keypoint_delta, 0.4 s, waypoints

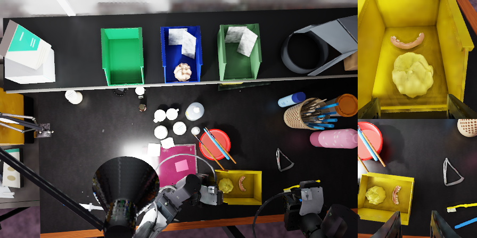R 363 756 -156, -6 87 48, 99 1 12, 29. L 184 962 -166, 84 55 0, 0 1 -100, 60. Camera 1018, 6 99 8, 100 -6 0

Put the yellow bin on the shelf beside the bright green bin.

R500500500496500499504500501 L471508465519449490528453481
